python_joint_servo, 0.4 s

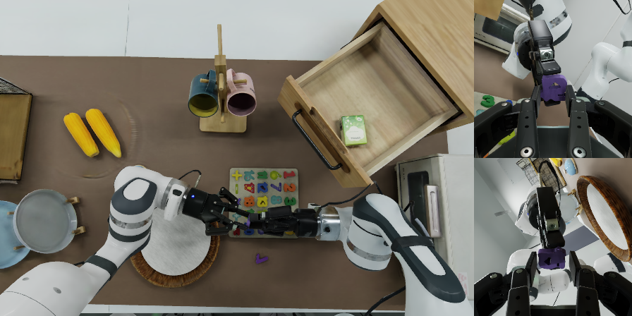R joints 18 7 -9 -145 101 93 -30, 415 -58 162, 2 100 2, -51 3 -86, 43. L joints -19 19 -4 -124 -88 94 113, 417 -35 158, -32 -95 -4, -84 26 47, 33. Camera 481 -15 859, 15 0 -99, 1 -100 0
right.servo_j([0.307, 0.126, -0.156, -2.530, 1.766, 1.622, -0.530])
right.gripper.move(0.043)
left.servo_j([-0.329, 0.324, -0.063, -2.165, -1.535, 1.639, 1.973])
left.gripper.move(0.033)

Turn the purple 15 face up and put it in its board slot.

right.servo_j([0.307, 0.129, -0.158, -2.529, 1.769, 1.618, -0.540])
left.servo_j([-0.329, 0.320, -0.063, -2.167, -1.534, 1.640, 1.973])
left.gripper.move(0.000)
